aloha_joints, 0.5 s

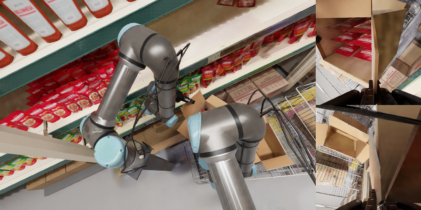R joints 132 -13 125 -232 -133 47, 367 -80 -208, 72 -27 -64, 32 95 -4, 6. L joints 74 -28 132 -226 -121 -16, 464 204 -139, 30 -61 -73, 25 79 -56, 4. Camera 79 26 771, 27 37 -89, 45 -86 -23
[1.291, -0.492, 2.312, -3.945, -2.103, -0.277, 0.05, 2.295, -0.228, 2.187, -4.042, -2.320, 0.827, 0.07]

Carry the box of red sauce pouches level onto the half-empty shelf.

[1.294, -0.543, 2.372, -4.013, -2.081, -0.396, 0.00, 2.212, -0.281, 2.233, -4.173, -2.221, 0.627, 0.00]
